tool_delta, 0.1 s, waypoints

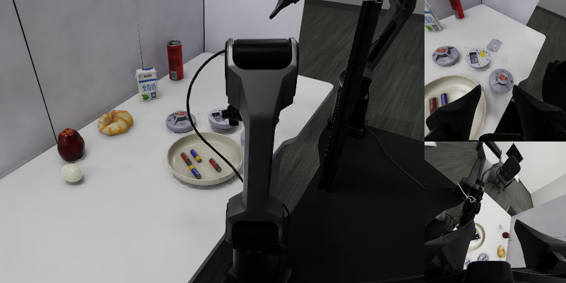R 100 212 775, -52 47 -71, -76 -63 14, 77. L 98 527 802, 7 72 69, 99 -13 4, 61. Camera 651, 0 60 80, 100 1 0

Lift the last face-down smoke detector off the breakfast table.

R400461518507469550507 L424455428510471425501
